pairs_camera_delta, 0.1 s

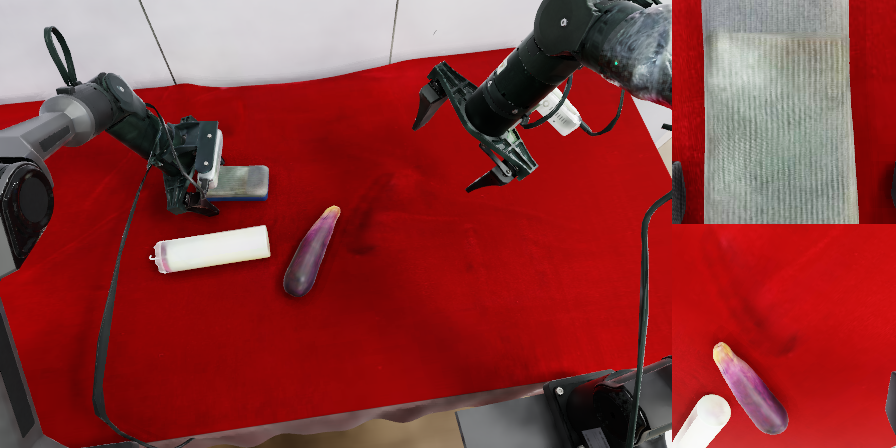R 146 -93 635, -34 40 85, 63 77 -11, 99. L -200 -64 803, 42 40 81, 1 89 -45, 89. Camera 715, 0 -43 -90

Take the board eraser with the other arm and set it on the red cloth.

R: position x=+0 y=+0 z=+0 grip=+1 | L: position x=-12 y=-22 z=-51 rotation rx=+1.8 ry=-0.2 rz=+0.1 grip=+1
